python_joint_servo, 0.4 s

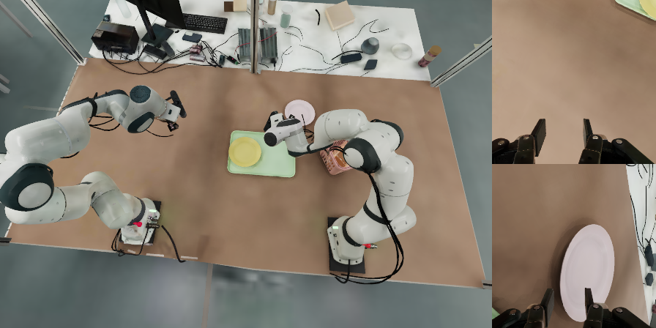R joints 22 34 19 -114 -88 125 46, 577 -228 61, 67 -38 -64, 56 -31 77, 40. L joints -44 -26 24 -153 24 142 21, 426 380 237, 25 -3 -97, -83 -52 -20, 46. Camera -146 -16 1266, 35 2 -94, 8 -100 1
right.servo_j([0.388, 0.594, 0.336, -1.986, -1.537, 2.174, 0.800])
right.gripper.move(0.040)
left.servo_j([-0.773, -0.447, 0.421, -2.671, 0.426, 2.486, 0.369])
left.gripper.move(0.046)

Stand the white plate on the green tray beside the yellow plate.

right.servo_j([0.388, 0.595, 0.336, -1.984, -1.537, 2.174, 0.800])
left.servo_j([-0.772, -0.478, 0.431, -2.680, 0.408, 2.481, 0.404])
